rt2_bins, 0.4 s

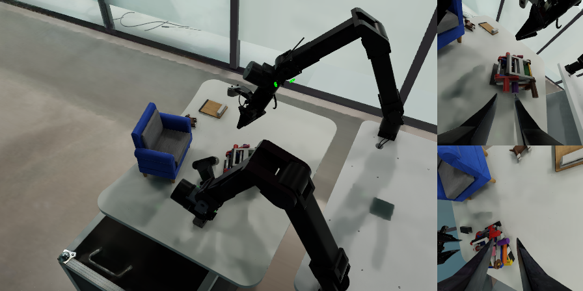R 424 -75 108, 33 39 -86, -9 -89 -45, 40. L 375 139 90, 11 -89 -44, -82 -33 47, 28. Camera 58 757 1024, 32 -58 -75, -88 -48 0

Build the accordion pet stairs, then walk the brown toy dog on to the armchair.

0 161 94 120 96 125 134 60 129 144 138 149 101 121 176
